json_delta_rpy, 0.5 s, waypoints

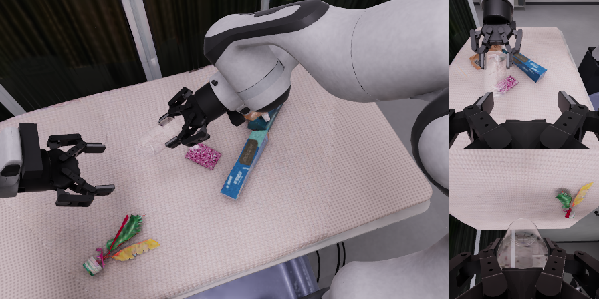R 505 0 190, -1 84 -54, -100 0 1, 53. L 432 141 254, -1 -82 -57, -100 0 2, 85. Camera 98 13 893, 41 -15 -90, -35 -94 0

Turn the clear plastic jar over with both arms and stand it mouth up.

{"right": {"position": {"x": -34.2, "y": -31.7, "z": 47.2}, "rotation": {"roll": 31.5, "pitch": -0.3, "yaw": -0.4}, "grip": 0.15}, "left": {"position": {"x": 35.9, "y": -58.4, "z": -15.0}, "rotation": {"roll": -30.6, "pitch": -0.7, "yaw": 0.3}}}
